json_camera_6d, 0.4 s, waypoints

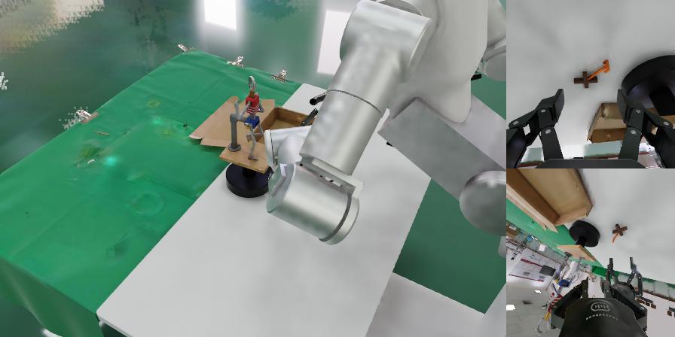R 120 -71 1293, -86 51 -1, 48 80 -36, 31. L 107 68 1305, 7 31 95, -94 -31 17, 68. Camera 1033, 0 -73 -68
{"right": {"position": [0.120, -0.071, 1.293], "rotation": [0.171, 0.313, 0.934, 0.478, 0.803, -0.356], "gripper": 0.031}, "left": {"position": [0.107, 0.068, 1.305], "rotation": [-0.345, 0.898, -0.273, -0.936, -0.308, 0.169], "gripper": 0.068}}

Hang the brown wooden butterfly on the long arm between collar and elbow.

{"right": {"position": [0.120, -0.071, 1.293], "rotation": [0.171, 0.312, 0.935, 0.479, 0.803, -0.356], "gripper": 0.030}, "left": {"position": [0.128, 0.073, 1.368], "rotation": [-0.279, 0.947, -0.162, -0.955, -0.255, 0.153], "gripper": 0.068}}
